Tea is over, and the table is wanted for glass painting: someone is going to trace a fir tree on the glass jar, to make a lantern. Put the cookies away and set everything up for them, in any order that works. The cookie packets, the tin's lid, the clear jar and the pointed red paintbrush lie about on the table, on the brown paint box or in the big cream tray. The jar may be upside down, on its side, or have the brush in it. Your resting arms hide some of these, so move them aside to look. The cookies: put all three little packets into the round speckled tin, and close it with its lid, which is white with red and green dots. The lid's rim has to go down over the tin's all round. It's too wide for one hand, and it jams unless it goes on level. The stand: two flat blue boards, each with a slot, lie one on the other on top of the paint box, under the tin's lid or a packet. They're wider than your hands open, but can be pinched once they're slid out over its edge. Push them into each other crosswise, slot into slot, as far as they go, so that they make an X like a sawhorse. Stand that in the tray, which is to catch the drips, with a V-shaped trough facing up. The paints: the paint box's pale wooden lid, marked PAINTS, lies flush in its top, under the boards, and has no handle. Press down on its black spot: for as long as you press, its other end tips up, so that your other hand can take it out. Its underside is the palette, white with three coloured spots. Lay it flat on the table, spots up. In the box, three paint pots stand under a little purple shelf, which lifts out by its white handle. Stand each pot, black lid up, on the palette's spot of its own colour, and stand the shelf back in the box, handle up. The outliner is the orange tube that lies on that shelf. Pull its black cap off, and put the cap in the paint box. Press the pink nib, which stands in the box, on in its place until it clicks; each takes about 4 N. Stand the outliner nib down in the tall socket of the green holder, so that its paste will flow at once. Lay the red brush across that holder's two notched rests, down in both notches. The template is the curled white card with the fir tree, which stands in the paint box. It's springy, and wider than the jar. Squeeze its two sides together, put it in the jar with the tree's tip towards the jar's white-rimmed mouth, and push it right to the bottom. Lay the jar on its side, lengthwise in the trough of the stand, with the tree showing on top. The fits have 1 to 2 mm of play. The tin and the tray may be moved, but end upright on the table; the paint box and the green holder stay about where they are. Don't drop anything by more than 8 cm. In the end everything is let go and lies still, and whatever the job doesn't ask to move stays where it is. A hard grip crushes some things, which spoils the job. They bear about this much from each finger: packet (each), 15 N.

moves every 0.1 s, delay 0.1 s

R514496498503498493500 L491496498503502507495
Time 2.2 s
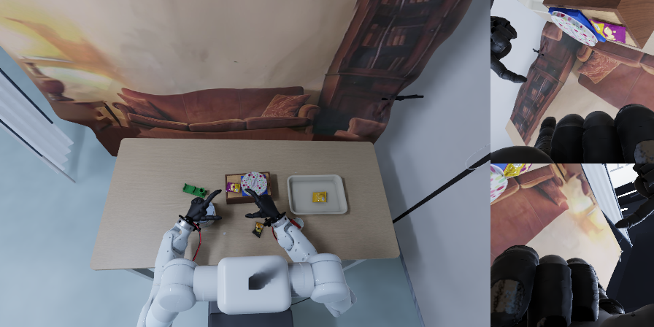C560 R501799371400498500500534406090e589787271 L466797369599513506498471596095e415781251

R529493497506497486500 L482493496507504513495
R524493499505498490500 L485493497505503510500
R523493497505498490500 L486494497505503510500
R529493495507496486500 L482494495507505514500
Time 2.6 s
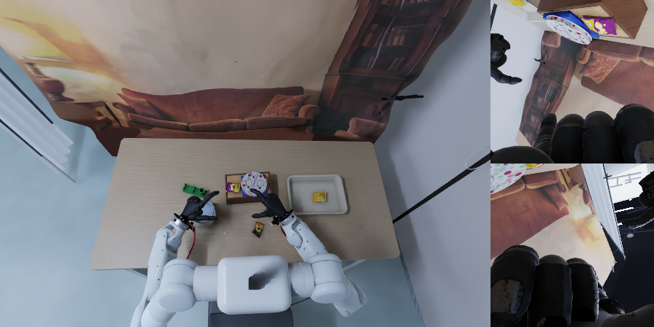C560 R510797370401514496509540409090e598782271 L461794367596528502508465593091e410778251

R523494498505498490500 L485494498505503510500
R523495497505498490500 L485496498505503510500
R530496495506496486500 L482498495507504515500e479483501
R523496498505498489500 L486496498505503510500e480483501
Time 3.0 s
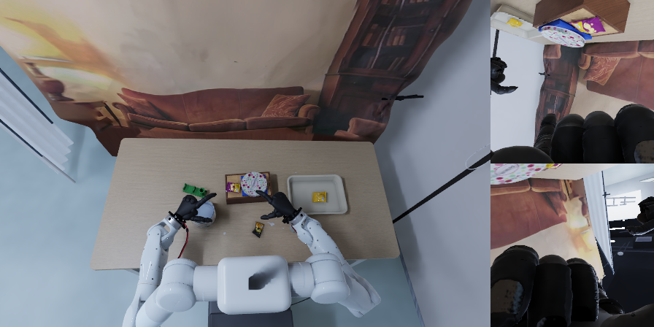C560 R522795369405532494521546413090e607775270 L454793366589546500521459589091e405774252

R522498497505498489500 L486499497505503510500
R530501495506496486500 L481502495507504514500
R523499499505498490500 L486501497505503510500
R522500498505498490500 L486501497505503510500e482481502
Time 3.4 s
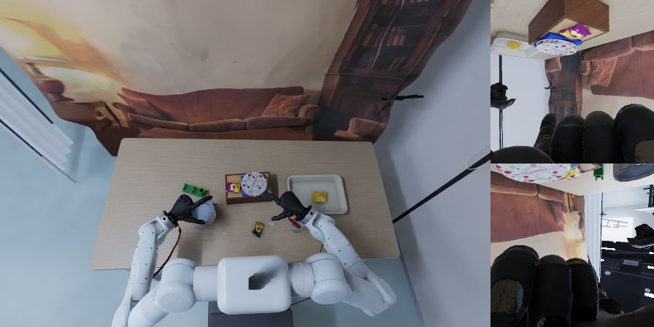C560 R532794369412546494531548418090e616766270 L448793364581559500531457585091e399768252

R530501495507496486500 L482503495507505514500e478475501
R523500498505498490500 L486502497504503510500
R522501497504498490500 L486502497504503510500
R529502495506497486500 L481503495507505514500
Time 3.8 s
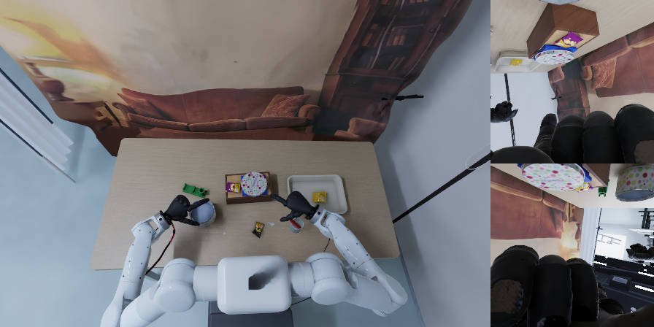C560 R541795367420560494542548423090e621758270 L442794363570571501543457579091e393761252

R522500498505498489500 L486500497505503509500e486480500
R522501497505497490500 L486501497504502509500e485477500
R530502496506496486500 L482505494506505515500
R524502498504498490500 L487502497505503510500
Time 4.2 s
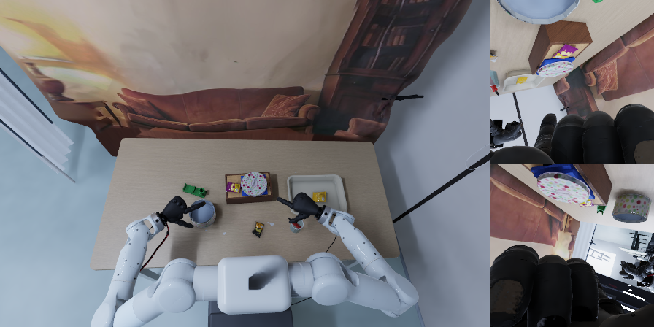C560 R552796366433574497554546430090e625750269 L435795361556583503555460573091e389755251

R523502497504498490500 L487501497505503509500
R531503495506497485500 L482503495507504514500e493483497
R523500498505498490500 L486500498505503510500e493484498
R522500498505498491500 L487501496504503510500
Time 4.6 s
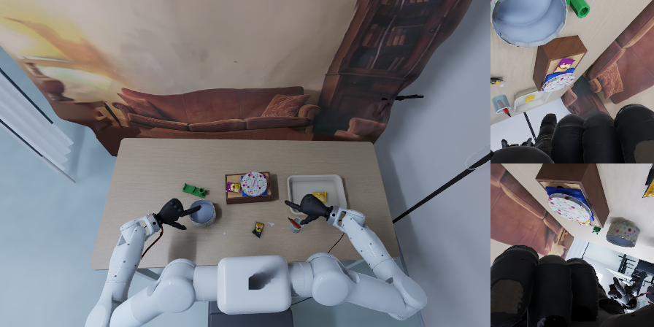C560 R562796365445584501563542435090e627744266 L430795359544590507564463567091e387751250

R531503496506497486500 L481503495507504514500
R524501499504499490500 L487501497505503509500
R521500499504499492500 L488501498504503508500
R523501497505498490500 L486502497505503511500
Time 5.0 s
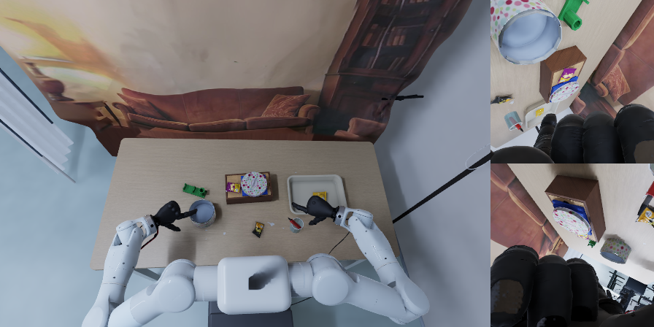C560 R571797364459591506572536441090e627743263 L424797358529595512573470561091e387748248

R524501498505498490500 L486501497505503510500
R514500499502499494500 L493499498503502505500
R511500499501500496500 L498499499
R512501498502499495500
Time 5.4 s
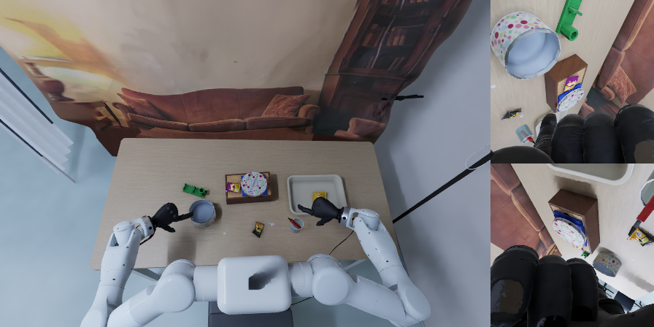C560 R578797364468594509577531444090e626742261 L421797357521597515577474558091e387746247

R511501498503499495500
R510501499502499496500
R509500499502499497500
R509500499502500496500
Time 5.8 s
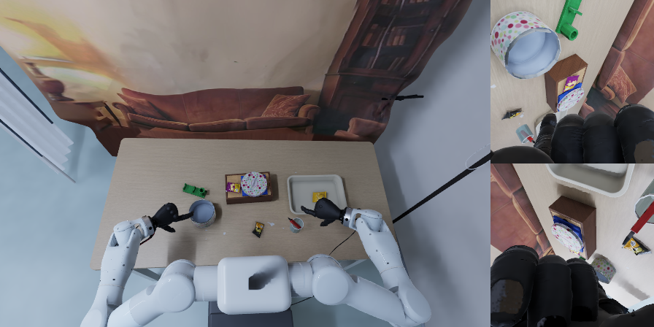C560 R582798363474596512580528447090e626742259 L421797357521597515577474558091e387746247

R508500499501500496500
R507500499501499497500
R505500499
R503501500
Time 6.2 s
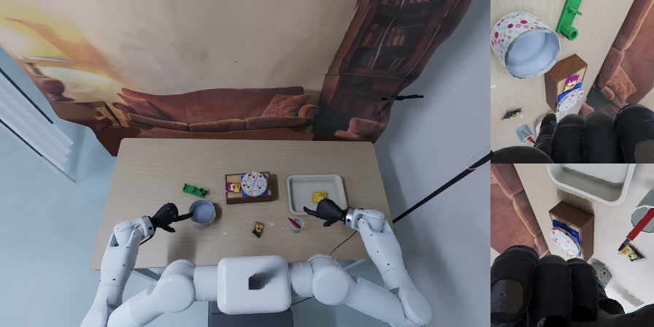C560 R585798363478597513581526448090e626742259 L421797357521597516577474558091e387746247

hold
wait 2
R504505506499505499500 L515501503497499503496
R507510511497510499500 L529502505494498507500
R507511514497511500500 L539499504494499508500
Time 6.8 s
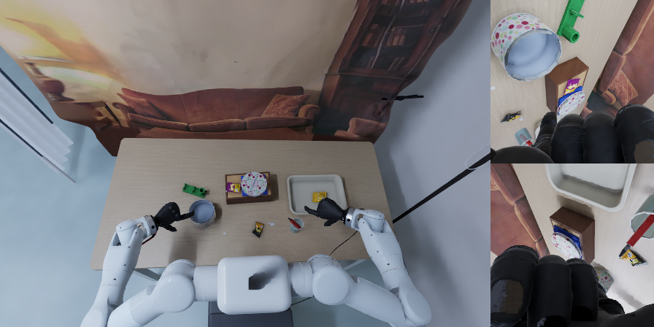C560 R587800365480597513577524441090e626742259 L425798358515598511576481562087e386747249

R504507508498506500500 L526498502496500505500
R505507509498507499500 L526500502496501505495
R507509513497510499500 L531504504495500508495e487488527
R507511514496511500500 L540502503495501508500e483480537
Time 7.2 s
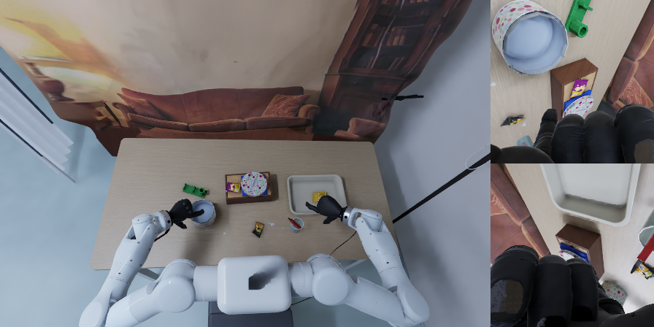C560 R589804370483598511569520431090e626744261 L437798360506600505576492564082e383745256

R504506509498506500500 L525502500496501505500
R504506509498506500500 L523504500497502505496
R507509513497510499500 L530506502497502507500
R508512514497511499500 L536507500496503509500
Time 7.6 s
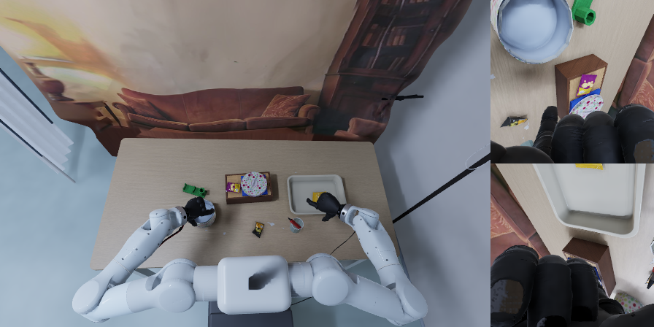C560 R592808374485598509560516422090e626745263 L450799362500600500577500563077e379741268

R504507509498506500500 L518507498497501508500
R505507509498507500495 L530505500499504504495e516553515
R508509513497510499495 L535507502499505505495
R508511514496511499500 L539509501498505506500
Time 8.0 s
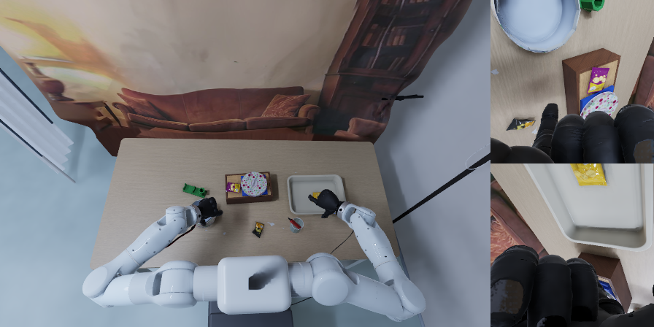C560 R595812378486599507550513414086e626746266 L459803361488599496579512560072e382750278

R504506509498506500500 L525504501499504503500
R504506509498506500500 L523506500501505502500
R507510512497510499500 L526513499501506505500
R508511515497511499500 L535515496499508505500
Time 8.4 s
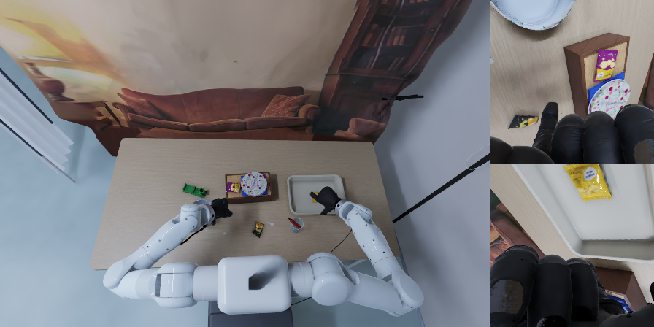C560 R597816383488599504539508408086e626748270 L470807362482598497582517555072e390763286

R503506509498507500500 L522509498500505503500e510507519
R504506510498507500500 L521510499501506501491e506501516
R506509513497510500500 L525515498501508502491
R507511515497511500500 L532517495500510502500
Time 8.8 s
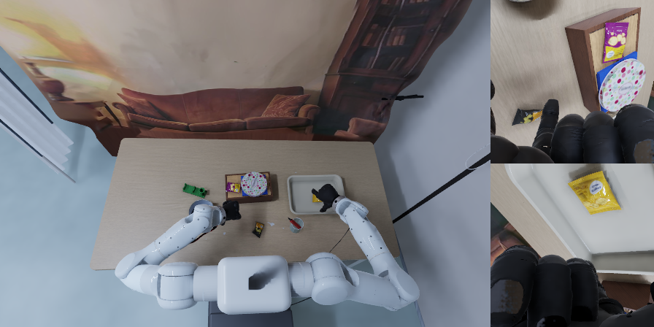C560 R600820387490599501526504404086e625751275 L481811361479598500586519547063e396768293

R503506510498506500500 L520511497500506501500
R504506510498507500500 L519511497500507500500e505498514
R507510513497511500500 L526515496501511500500e506498519
R507512515496512500500 L530518495501513500500
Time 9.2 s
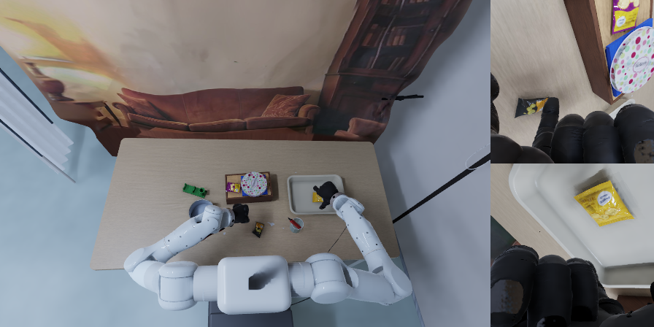C560 R603824391491600498514500401086e622757279 L491816360479598504591518536063e401771298

R507512518496512500495 L530519495499514498500
R509512520496514500495 L529519495499515497500
R506510515497511500500 L520514497499510498500e506494518
R502503508499504500500 L518513496498511498500e505491521
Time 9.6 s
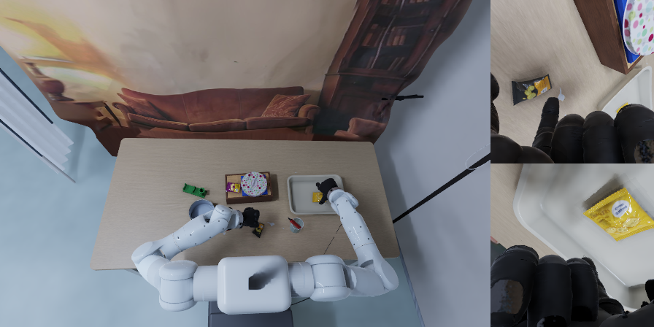C560 R606829397491599494496493400080e618764285 L504823358484599507597514518063e405772305

R500500503 L518512498498513498500
L514511499498511498500
L511509499497510498500
L510508499497510499500
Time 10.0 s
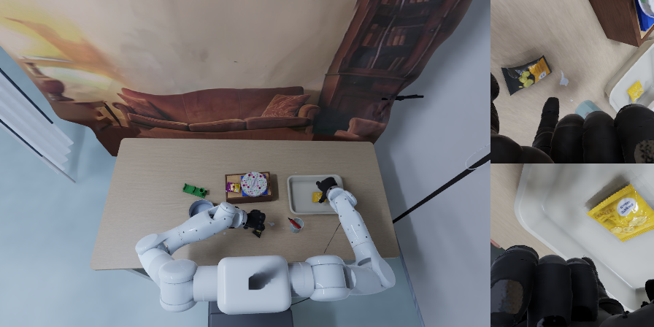C560 R606829398491599494496493400080e617765287 L511826357490599506600510500063e408769312

L508507500497509499500e506487521
L505505500498507500500e503486518
L502505502498508501500
L505504500496510500500
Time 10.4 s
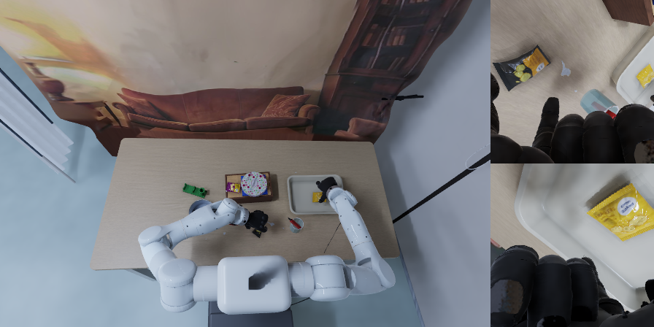C560 R606829398491599494496493400080e617765287 L514828356493600503599507487063e410766318

L504504502495510500500
L502503502497506501500
L501504502496509502500e511483521
L503504499492515501500e519478529
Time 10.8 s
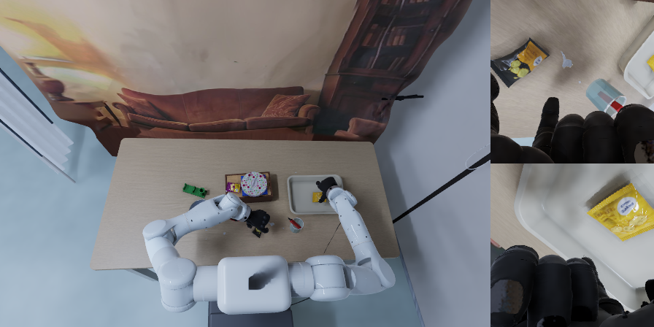C560 R606829398491599494496493400080e617765287 L516829355494600497596505473063e414762324

L499503505496509502500
L496503506
L497502501
hold
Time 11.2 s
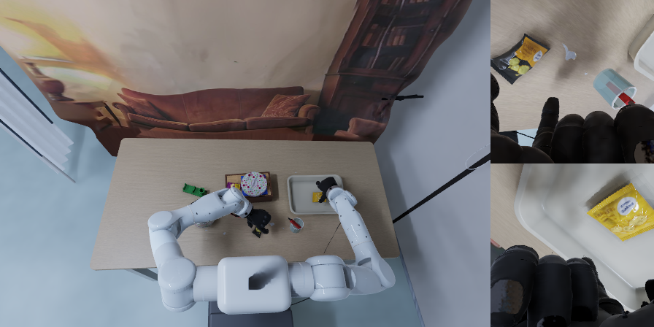C560 R606829398491599494496493400080e617765287 L517829356493600494594505465063e419758330

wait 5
L500507502500507500500
L500515504500513500500
L501519505500510500500
L500521504500505501500
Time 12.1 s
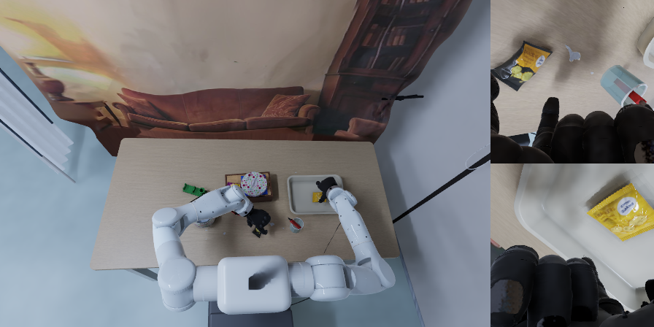C560 R606829398491599494496493400080e617765287 L516834357492600495589505454063e423757333

L499522501
L500522500
L500518498500500500492
L501513498500500500492
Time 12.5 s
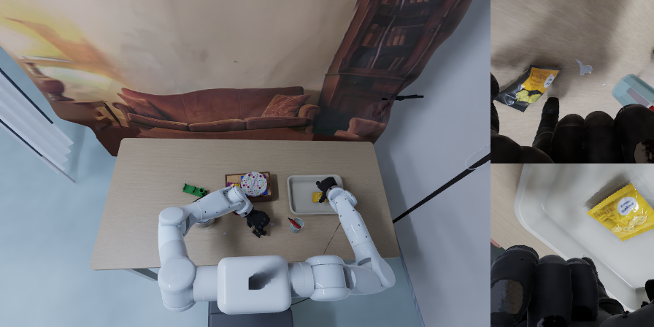C560 R606829398491599494496493400080e617765287 L516842358491599495588506453058e427758334

L501508499500500500485
L501507499500500500488
L500506500500500500484
L499504501501500500486
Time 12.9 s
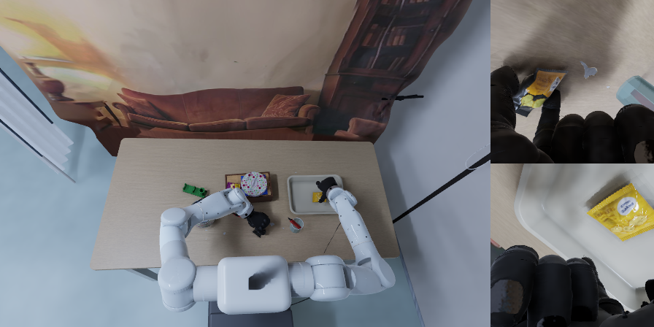C560 R606829398491599494496493400080e617765287 L517844357492600495588505453043e428760334

L498504500501500501487
L498504500501500501492
L498504500500500501492
L498491500500500501492
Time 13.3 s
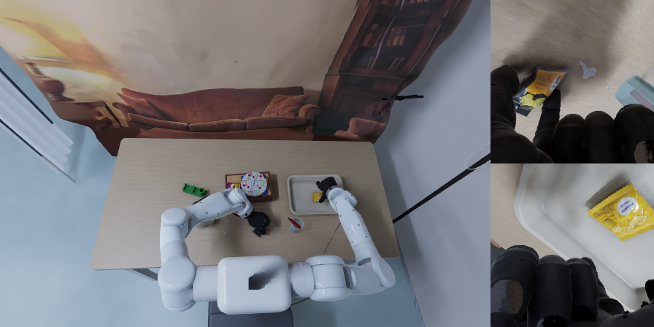C560 R606829398491599494496493400080e617765287 L517844357492600495588505452042e428759334

L497479500
L500482501
L502492501
hold
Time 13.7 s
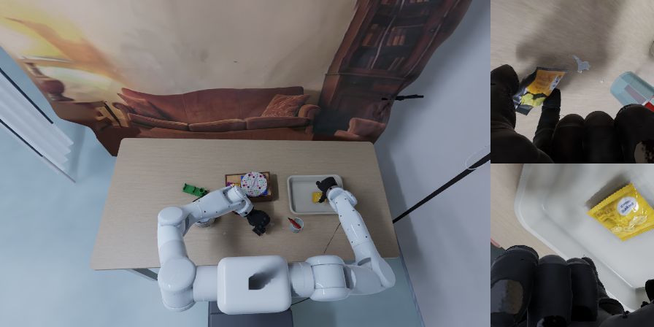C560 R606829398491599494496493400080e617765287 L516839357491599495588506453042e424757333

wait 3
L484485505500493500490
L467470510500487500490
L458464512501485499490
L460464510501486499490
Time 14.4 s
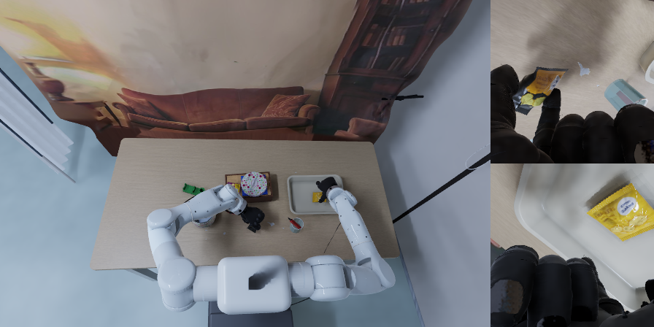C560 R606829398491599494496493400080e617765287 L505830361491599494594506467041e413755329

L464473509500488499490
L469481509500489499490
L470486508500490500490e475485485
L469490508500490500490e477484486
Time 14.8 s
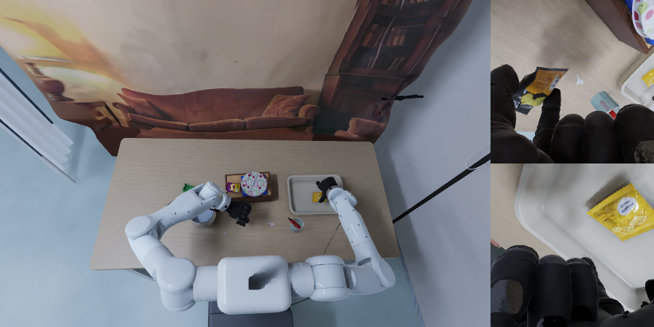C560 R606829398491599494496493400080e617765287 L491821364493599492598505483041e399750320

L467494510501490500490
L466497509501490500490
L466498509500490500490
L466500509500490500490
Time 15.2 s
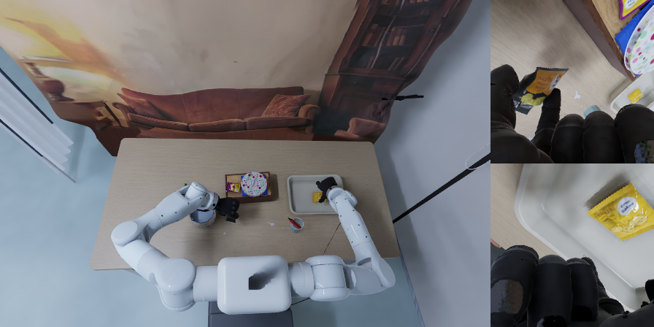C560 R606829398491599494496493400080e617765287 L477819368494599492600506498041e391745314

L466501510500490500490
L479501506500494500490
L479504507500494500490
L472506508500492499490
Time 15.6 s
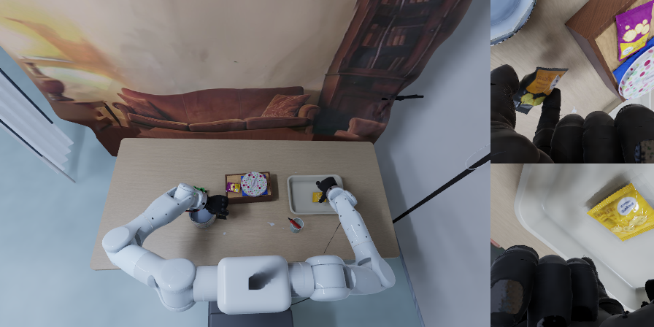C560 R606829398491599494496493400080e617765287 L466819371495599491599505509041e387742308

L464507510500490500490
L478504506500494500490
L480506506500494500490
L473510508500491500490
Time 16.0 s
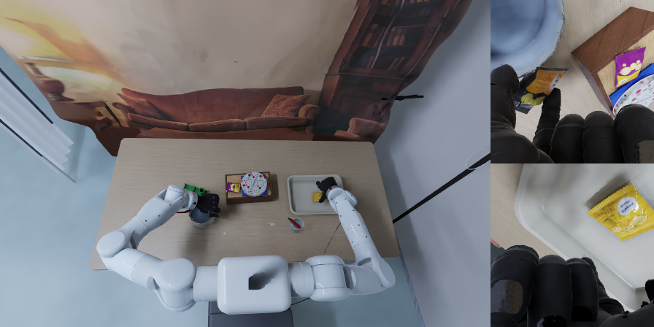C560 R606829398491599494496493400080e617765287 L455821374496600491598505519041e385741304

L465513510500489500490
L470519509500491500490
L474525507500493500490
L485519503499496500490
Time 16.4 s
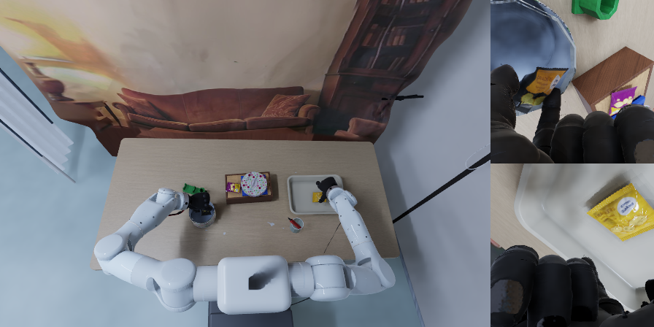C560 R606829398491599494496493400080e617765287 L443828378498600491595505532041e384742302

L494523500
L500531500
L499531497
L499522498
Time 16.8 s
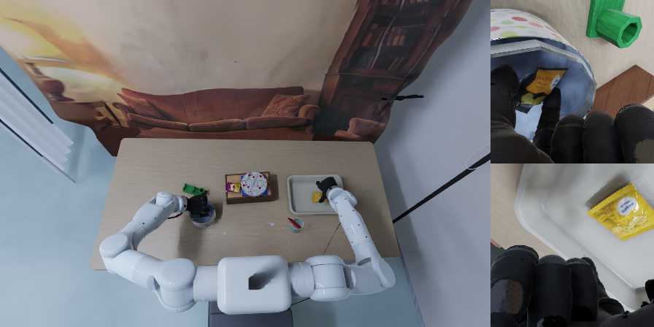C560 R606829398491599494496493400080e617765287 L441839378498599490594505533041e386745304

L500510500500499500514
L501504499500499500512
L501501500500500500506
hold
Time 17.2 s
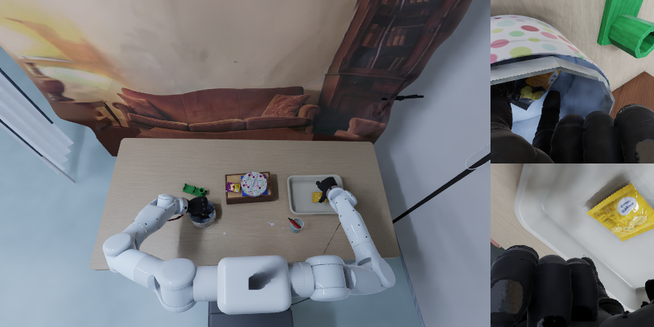C560 R606829398491599494496493400080e617765287 L441841378498599490594506534047e387747304

hold
hold
L501487500
L501473500
L500465502
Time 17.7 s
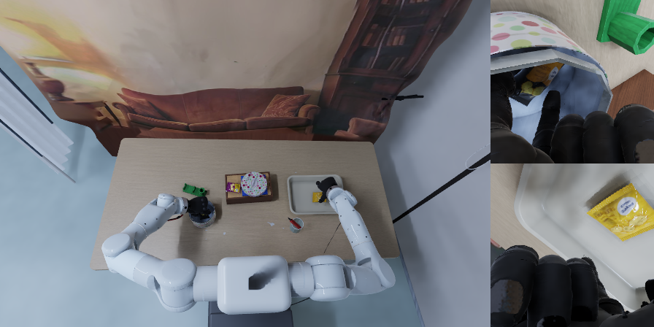C560 R606829398491599494496493400080e617765287 L441836378498599489594506534047e386745303

L500465501
L500479501
L500492501
hold
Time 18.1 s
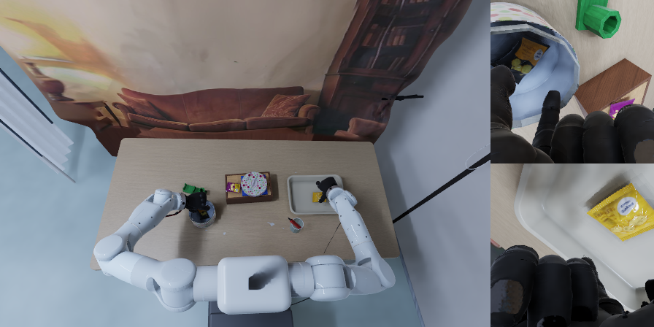C560 R606829398491599494496493400080e617765287 L441827378498599490594505534047e383741301

hold
hold
R500505501501499507500
R499511501502498515500
R503516500502499515500
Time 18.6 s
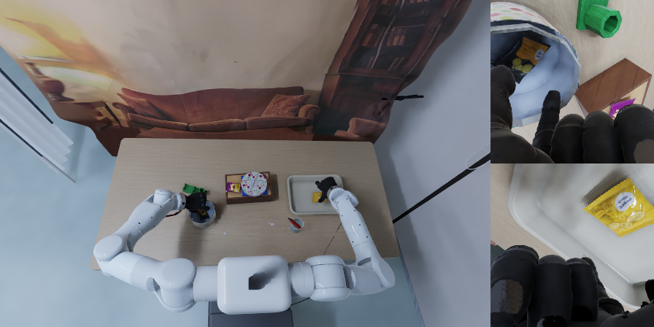C560 R605830399480598495499495400080e616766287 L441827378498599490594506534047e383741301

R503518499501499513500
R502519499501499510500
R502518500501500506500
R501521500
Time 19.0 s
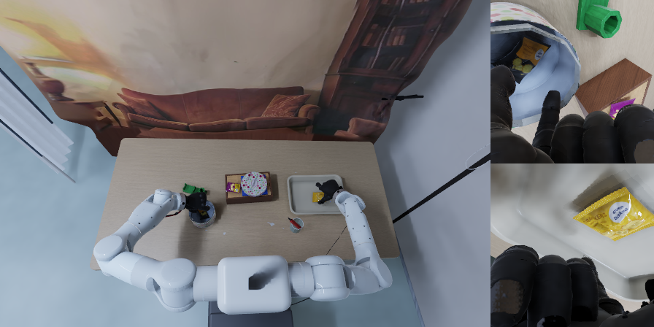C560 R605838398466594496501496400080e615768288 L441827378498599490594506534047e383741301

R500520500
R500513500
R500507500500500500492
R500505501500500500492
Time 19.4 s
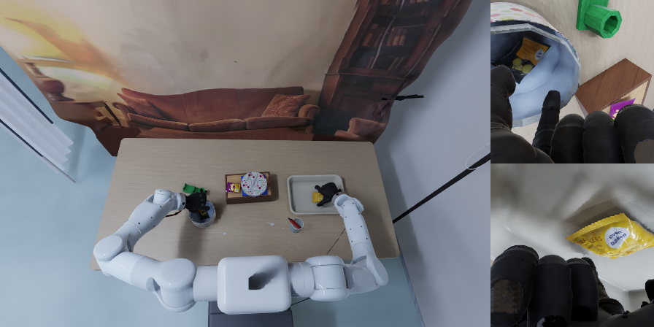C560 R605844398466594496501496400074e613770289 L441827378498599490594506534047e383741301

R500504501500500500484
R500501501500500500485
R500501499500500500494
hold
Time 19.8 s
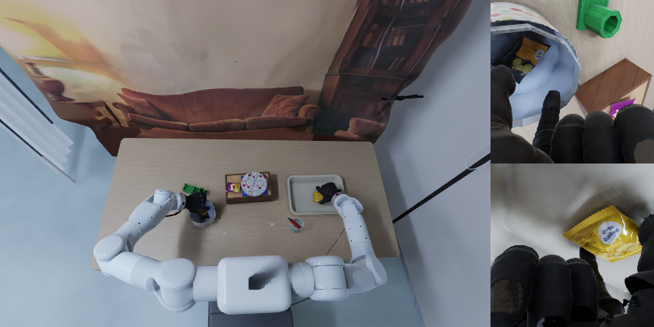C560 R605844399466594496501496400057e612770290 L441827378498599490594506534047e383741301

hold
hold
R500501499500500500492
R500501499500500500492
R500501499500500500489
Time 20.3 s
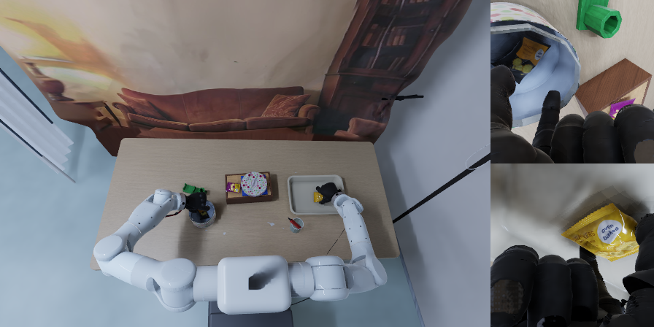C560 R605844399465594496501496400054e612770289 L441827378498599490594506534047e383741301

R501501499500500500492
R501501499500500500492
R501488499
R501476499
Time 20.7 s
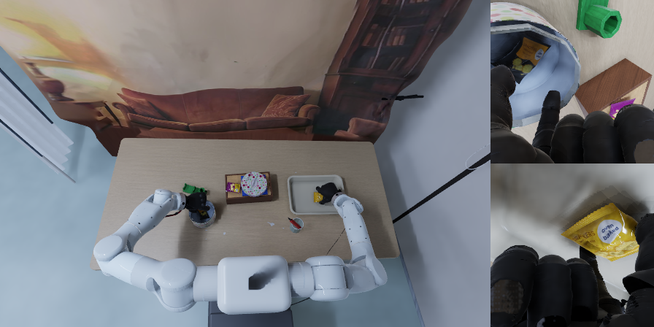C560 R605844398466594495501495400054e613770289 L441827378498599490594506534047e383741301

R500479503
R499490503
R499498501
R499497502
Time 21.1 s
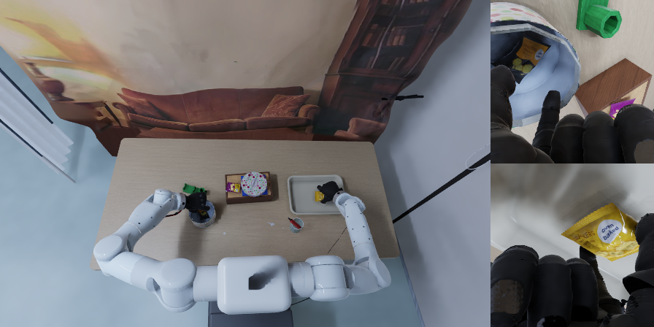C560 R605839398466594496501496400054e615768288 L441827378498599490594506534047e383741301

R500497503
R500497503
R500497502
R500498501
hold
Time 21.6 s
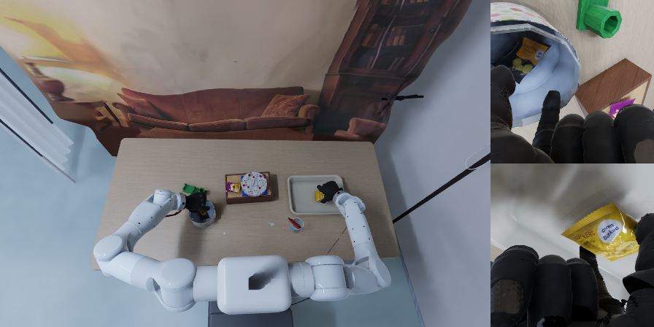C560 R605839398466594496501496400054e615768287 L441827378498599490594506534047e383740300

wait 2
R486494496500497500490 L491491501
R473489491500495500490 L482482502
R467487488500494500490 L477477504
R480493491499496500490 L485485503
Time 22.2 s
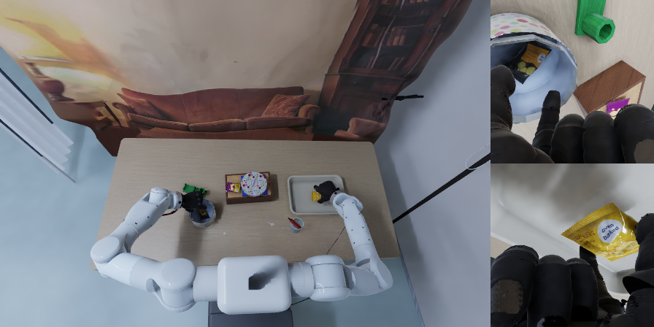C560 R597835395466594495506497400054e616767285 L435822378498599489594506534047e382738299

R480493491499496500490 L485485502
R474490488500495499490 L481481501
R467487487500493500490 L476477504
R479492491500496500490 L485485504
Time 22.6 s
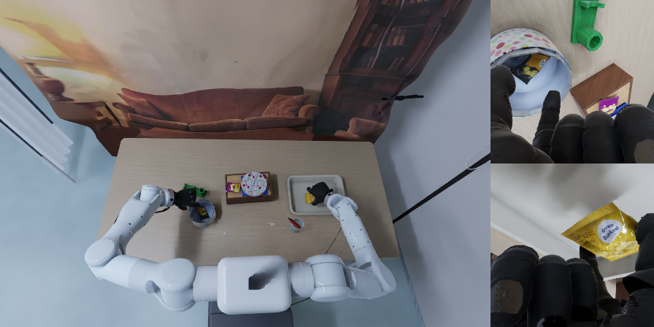C560 R587831391466594492513496401054e617766282 L428814378498599490594506534047e380734296

R480492492500496500490 L485485503
R474491489499495500490 L481481502
R467488488500494500490 L475477504
R479493491500496500490 L485485503
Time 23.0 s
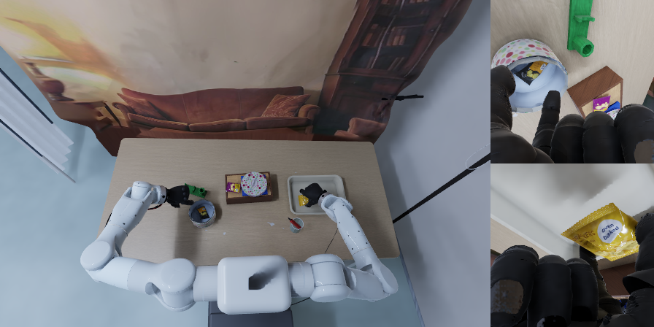C560 R577826388467594490520496402054e618765281 L421807379498599490594506533047e379732294

R478493491500496500490 L485485503
R473492489500495499490 L481481502
R466489488500493500490 L475477504
R479494491499496500490 L484485503
